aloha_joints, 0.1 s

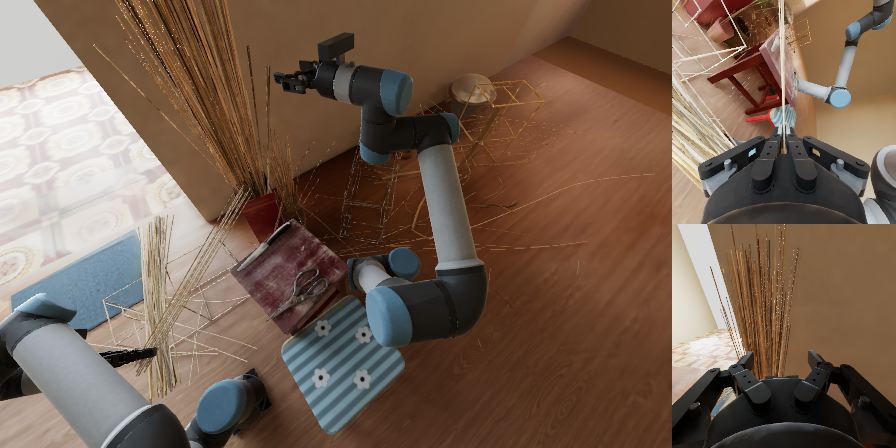R joints -208 -122 100 -147 -43 -2, 435 -226 746, 94 32 -14, 31 -95 -11, 85. L joints -156 -103 107 -32 -131 86, 175 395 390, -35 -86 -37, -38 -23 90, 3. Camera -143 65 1075, 42 -31 -85, -60 -80 0
[-2.731, -1.801, 1.861, -0.564, -2.284, 1.493, 0.04, -3.635, -2.134, 1.753, -2.559, -0.756, -0.038, 1.00]

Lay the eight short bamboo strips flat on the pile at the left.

[-2.443, -1.778, 1.858, -0.623, -2.360, 1.437, 0.00, -3.635, -2.134, 1.753, -2.559, -0.756, -0.038, 1.00]
